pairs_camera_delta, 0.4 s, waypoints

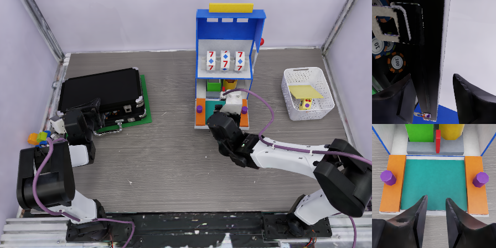R 127 -29 966, 5 -64 76, 100 3 -4, 24. L -313 -61 1035, -18 -59 78, -11 -78 -62, 47. Camera 970, -2 -49 -87

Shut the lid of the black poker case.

R: position x=+0 y=+1 z=+0 rotation rx=-0.1 ry=-0.1 rz=-0.1 grip=+1 | L: position x=+11 y=+32 z=+16 rotation rx=+2.0 ry=-0.6 rz=+0.5 grip=-1
